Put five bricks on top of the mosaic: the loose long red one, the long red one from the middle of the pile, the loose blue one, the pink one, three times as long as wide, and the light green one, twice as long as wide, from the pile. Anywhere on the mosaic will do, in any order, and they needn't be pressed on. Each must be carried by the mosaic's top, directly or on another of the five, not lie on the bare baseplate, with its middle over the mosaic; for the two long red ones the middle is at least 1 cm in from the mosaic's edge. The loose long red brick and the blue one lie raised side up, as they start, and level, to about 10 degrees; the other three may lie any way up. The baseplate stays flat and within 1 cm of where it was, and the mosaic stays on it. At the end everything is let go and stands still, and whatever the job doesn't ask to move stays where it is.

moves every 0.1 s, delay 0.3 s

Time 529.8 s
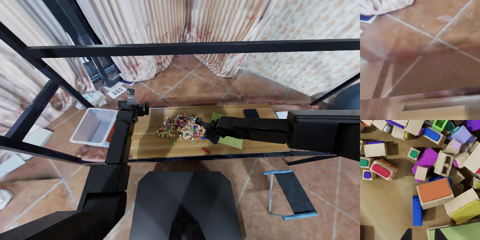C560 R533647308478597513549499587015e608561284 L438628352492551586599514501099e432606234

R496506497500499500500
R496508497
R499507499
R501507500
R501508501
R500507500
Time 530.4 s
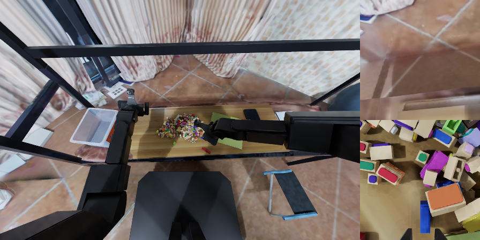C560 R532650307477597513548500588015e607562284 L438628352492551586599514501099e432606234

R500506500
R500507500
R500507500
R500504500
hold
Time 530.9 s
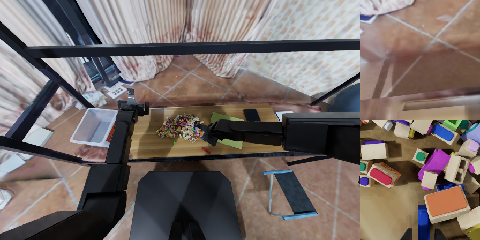C560 R532653308478597513548499588015e606564284 L438628352492551586599514501099e432606234

hold
hold
R500499501500500500484
R500499501500500500484
R500499501500500500494
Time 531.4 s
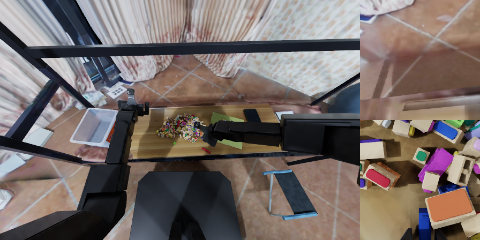C560 R532655307478597513548500588015e605564284 L438628352492551586599514501099e432606234

R500499501500500500494
R500499501500500500494
R501492503
R503484504
R503468504501498501494
R500453503501496502494
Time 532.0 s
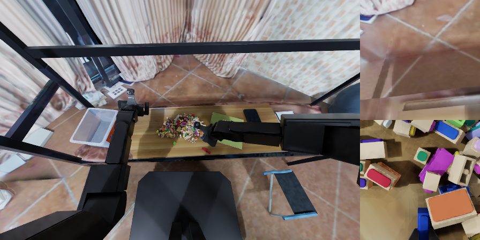C560 R532655307478597512548500588006e606564284 L438628352492551586599514501099e432606234

R516451507502496502494
R529457508502495502494
R540475507501497501494
R540487509501498501494
R536495507500498500494
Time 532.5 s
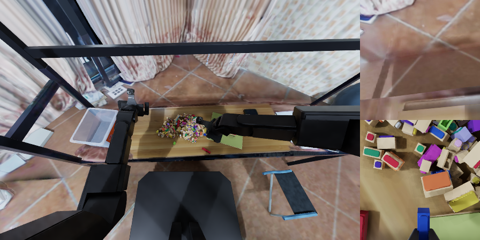C560 R536641308477597510542500591006e611556284 L438628352492551586599514501099e432606234

R540496512501499499494
R545497513502499498494
R546498512
R545501511501500498494
R542502510501498498494
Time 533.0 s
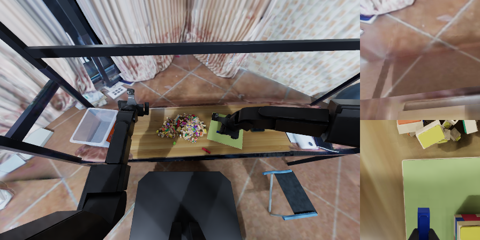C560 R552637310474596508535502594006e622546279 L438628352492551586599514501099e432606234

R539502511
R530500510501501498494
R521505507
R515509506
R512511504
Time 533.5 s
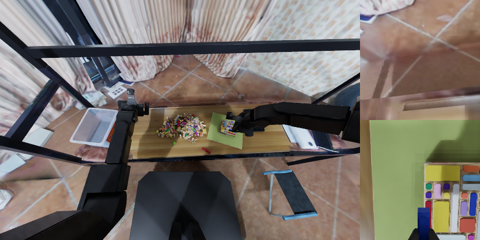C560 R568638312474596507531501595006e627540275 L438628352492551586599514501099e432606234

R510510501500500499494
R507510499
R503508497
R501508496
R501508496
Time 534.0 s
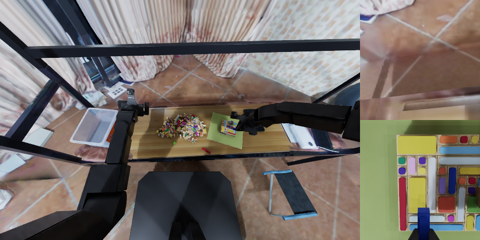C560 R574642316475596509532499595006e627540275 L438628352492551586599514501099e432606234

R501510496
R501510496
R501507497
R501504497
R501503498
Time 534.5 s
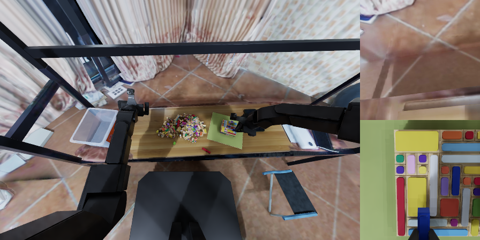C560 R575645315475596509531499595006e626542276 L438628352492551586599514501099e432606234

R501502497
R500502497
R500502497
R500502497
R500501498
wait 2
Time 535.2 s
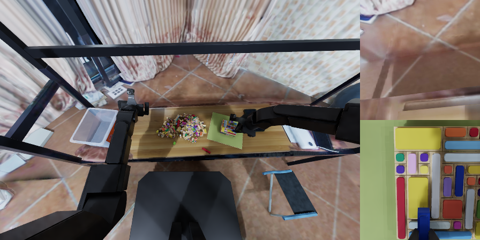C560 R575646315475597508531500595006e625543276 L438628352492551586599514501099e432606234

hold
R500500500500500500527
R499500500500499500527
R500500500500499500520
hold
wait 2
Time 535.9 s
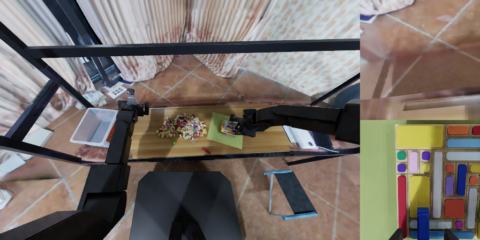C560 R575646315476597508531499595030e625543276 L438628352492551586599514501099e432606234

hold
R501491502
R502483504
R492472499500503498500
R480463495500505497500
R466471486500503499500
R460483483500502499500
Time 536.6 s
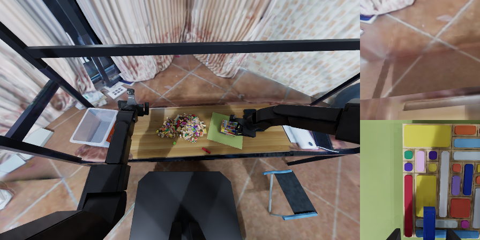C560 R575645314478597506532501595031e625542276 L438628352492551586599514501099e432606234

R461491480498503500500
R457495477497502500500
R457496475497502499500
R457495476497502500500
R458495476497502500500
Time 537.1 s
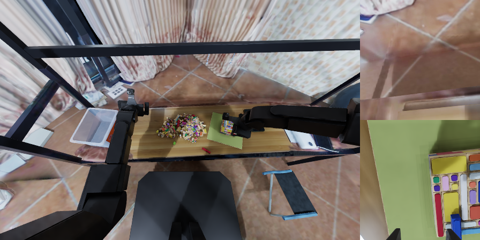C560 R565637309488599507542498591031e625542276 L438628352492551586599514501099e432606234

R459495476497503499500
R460495476498502499500
R460500476498502499500
R464504478497502499500
R468505480497501499500
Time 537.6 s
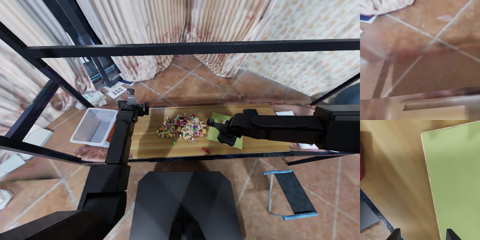C560 R548637299495600504550499587031e617551281 L438628352492551586599514501099e432606234

R480503486
R488507490499500500500
R496511494
R496514494498501499500
R500513498
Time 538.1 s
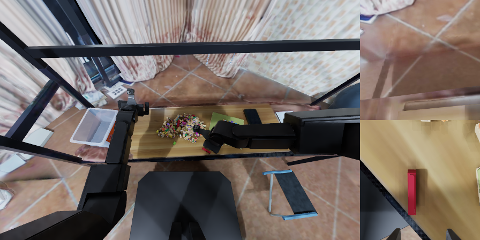C560 R535640293498600502554499584031e606561285 L438628352492551586599514501099e432606234

R500511500
R501507499
R501507498
R501508499
R501509499
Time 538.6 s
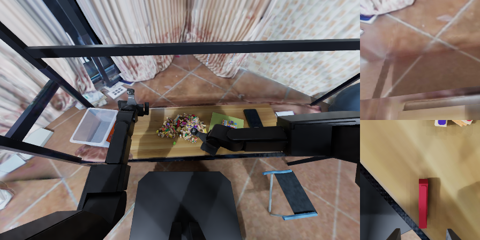C560 R533644291499600501554500584031e603564285 L438628352492551586599514501099e432606234

R502509499
R501506499
R501503500
hold
hold
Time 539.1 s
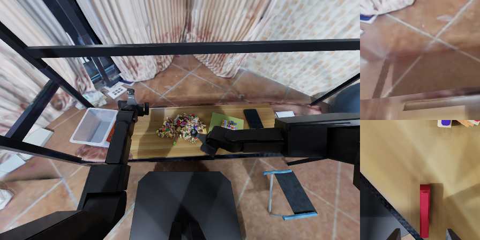C560 R533648291499600500554500584031e603566285 L438628352492551586599514501099e432606234

R500506500500500500490
R500510500500500500490
R501511500500500499495
R501509500
R501508500
R501506500
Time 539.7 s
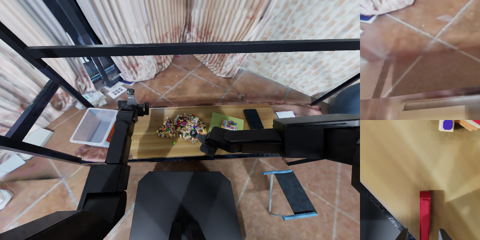C560 R533650291499600500554500584021e602567285 L438628352492551586599514501099e432606234

R502507499
R501508500
R501507499
R501504499
hold
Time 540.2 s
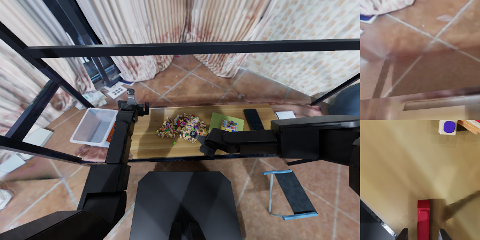C560 R533653291500600501554500584021e601568285 L438628352492551586599514501099e432606234

hold
hold
R500501499500500500479
R500500499500500500479
R500500500500500500492
R500500500500500500494
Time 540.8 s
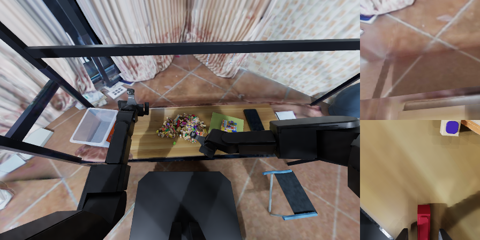C560 R533655291500600501554500584014e600569285 L438628352492551586599514501099e432606234

R500500500500500500494
R500500500500500500494
R501491502
R503482504
R503463507500497500494
R502445509501494502494
R512452521503494503494
R520469525502495502494
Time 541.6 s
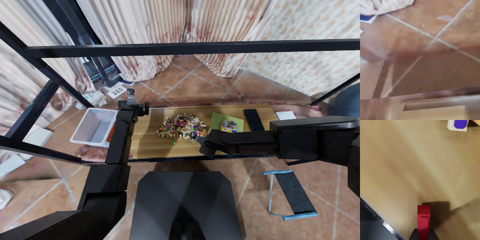C560 R533653290501600499553500585006e601567285 L438628352492551586599514501099e432606234

R528480528501496500494
R529485534502497500494
R533491539503498499494
R535495538503499499494
R527495528
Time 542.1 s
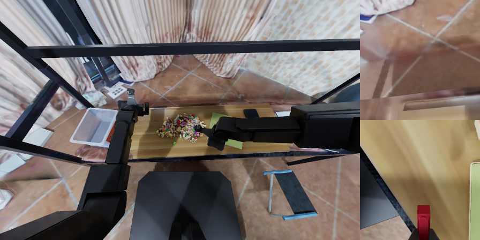C560 R540638296499600497541503591006e609555287 L438628352492551586599514501099e432606234

R528495528502500498494
R527496529501497500494
R533495537503499499494
R531495529502501498494
R523503520502501498494
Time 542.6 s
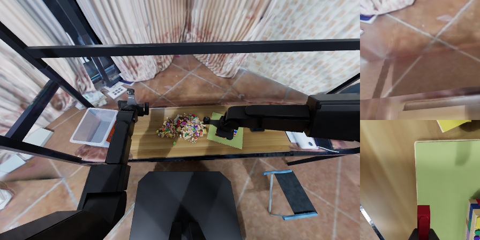C560 R550638307498600498533502594006e613548287 L438628352492551586599514501099e432606234

R515508516
R514509514501500498494
R512507511
R507505510
R503502508
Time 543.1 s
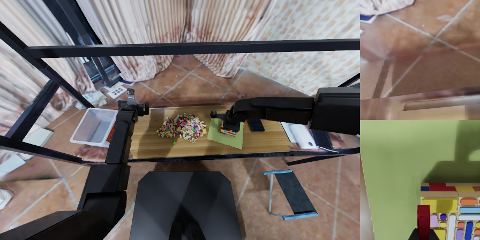C560 R560640316499600500532501595006e615544287 L438628352492551586599514501099e432606234

R502503505
R501504503
R500506502
R500508500
R500506500
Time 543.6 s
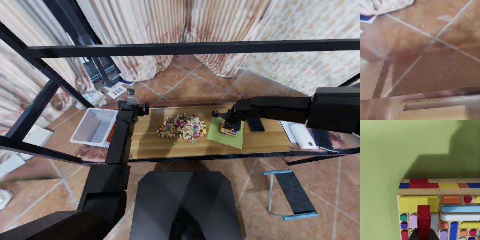C560 R563643319500600500532500595006e614545288 L438628352492551586599514501099e432606234

R501503500
hold
hold
hold
hold
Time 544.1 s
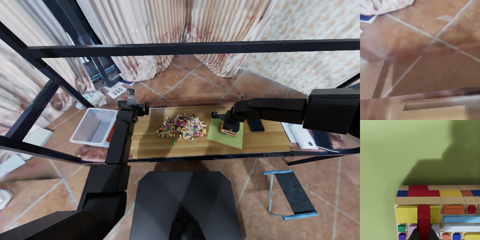C560 R563646319500600500532500595006e612546288 L438628352492551586599514501099e432606234

R500499501500499500525
R500499501500499500525
R500499502501500500519
R500499502
hold
hold
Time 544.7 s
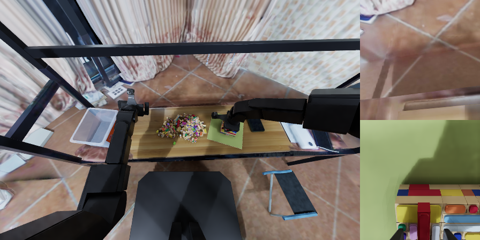C560 R563646319500600500532500595028e612546288 L438628352492551586599514501099e432606234

hold
R500489502
R501480503
R490473505500507501500
R483469506501515501500
R471477506502517503500
R463486504501517503500
